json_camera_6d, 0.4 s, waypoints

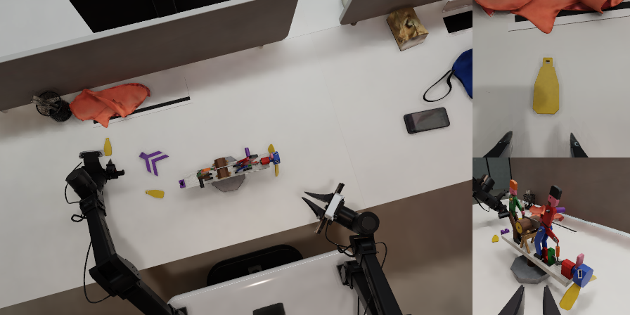R 218 121 1144, -88 -47 13, 48 -86 14, 16. L -471 17 1323, -6 -58 82, 100 -9 1, 43. Camera 1353, 0 -16 -99
{"right": {"position": [0.218, 0.121, 1.144], "rotation": [-0.049, -0.189, -0.981, 0.481, -0.865, 0.143], "gripper": 0.016}, "left": {"position": [-0.471, 0.017, 1.323], "rotation": [-0.067, -0.813, -0.579, 0.996, -0.090, 0.011], "gripper": 0.043}}

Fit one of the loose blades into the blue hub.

{"right": {"position": [0.219, 0.120, 1.144], "rotation": [-0.049, -0.189, -0.981, 0.482, -0.864, 0.143], "gripper": 0.017}, "left": {"position": [-0.473, 0.007, 1.339], "rotation": [-0.066, -0.813, -0.579, 0.996, -0.089, 0.012], "gripper": 0.044}}
